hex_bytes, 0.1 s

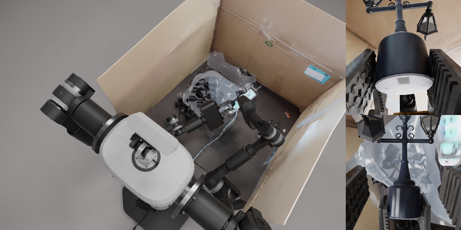R 325 1350 548, -17 71 68, 40 68 -61, 50. L 280 1381 553, 88 -13 47, -40 -73 55, 34. Camera 1559, 0 94 34, 100 0 0

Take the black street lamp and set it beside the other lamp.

8107F47FC80080080061C800800800800800800FFF
